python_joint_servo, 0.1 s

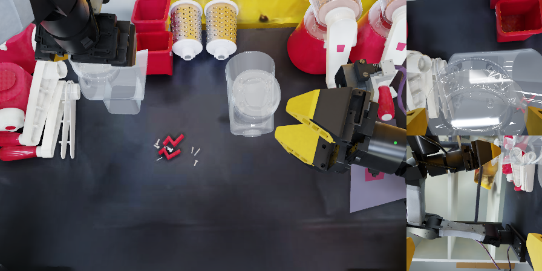R joints 18 53 14 38 -54 84, 204 -101 231, 30 95 -1, 8 -3 -100, 92. L joints -26 99 88 -67 -7 -22, 336 169 172, 25 2 -97, -5 -100 -3, 76. Camera -14 4 726, 37 0 -93, 1 -100 0
right.servo_j([0.318, 0.927, 0.242, 0.671, -0.943, 1.474])
right.gripper.move(0.092)
left.servo_j([-0.455, 1.728, 1.543, -1.167, -0.125, -0.384])
left.gripper.move(0.076)

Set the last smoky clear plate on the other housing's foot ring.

right.gripper.move(0.093)
left.servo_j([-0.445, 1.730, 1.520, -1.131, -0.117, -0.385])
left.gripper.move(0.058)
